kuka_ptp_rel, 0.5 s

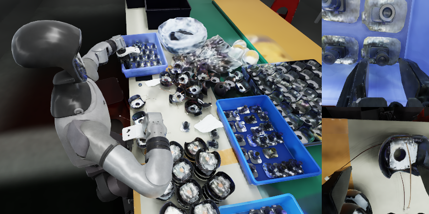R joints -70 -61 72 -33 -5 -6 71, 157 -69 79, -16 17 -97, 17 98 14, 80. L joints -40 77 -30 63 -16 33 -69, 199 449 49, 16 -3 -99, -14 -99 1, 33. Camera 105 -407 697, 21 61 -77, 94 -33 0

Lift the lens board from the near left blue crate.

R: GRIP(81.2)
L: PTP_REL {A1 -1.29, A2 -2.57, A3 -0.25, A4 4.53, A5 0.83, A6 -2.79, A7 0.78}
L: GRIP(29.6)
